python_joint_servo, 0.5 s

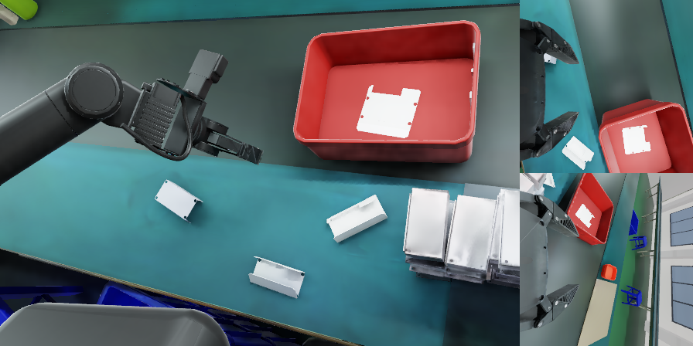R joints 3 -20 -19 -138 -3 77 36, 483 -324 208, 78 23 -59, 28 -96 -1, 108. L joints 93 129 77 -94 128 56 43, 442 235 93, 14 -4 -99, -33 -94 -1, 108. Camera 145 -202 854, 28 44 -85, 14 -90 -41
right.servo_j([0.051, -0.345, -0.326, -2.413, -0.053, 1.351, 0.627])
right.gripper.move(0.108)
left.servo_j([1.615, 2.245, 1.349, -1.635, 2.234, 0.969, 0.744])
left.gripper.move(0.108)

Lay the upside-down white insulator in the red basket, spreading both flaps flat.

left.servo_j([1.627, 2.145, 1.329, -1.649, 2.078, 1.043, 0.595])
